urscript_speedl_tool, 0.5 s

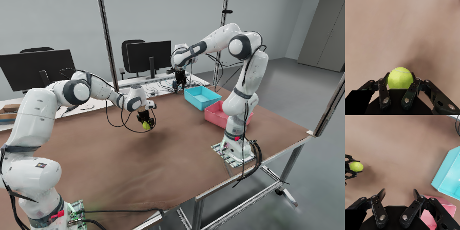R 57 554 1267, 0 100 -1, 62 1 79, 85. L -188 759 1073, 12 98 17, 86 -2 -51, 66. Camera 822, 0 52 85, 100 0 0

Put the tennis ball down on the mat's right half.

speedl(in_tool([-0.002, 0.000, -0.002, 0.00, 0.00, 0.00]), a=5) # right
rq_move(1) # right
speedl(in_tool([0.054, 0.069, 0.045, 0.00, 0.00, 0.00]), a=5) # left
rq_move(176) # left
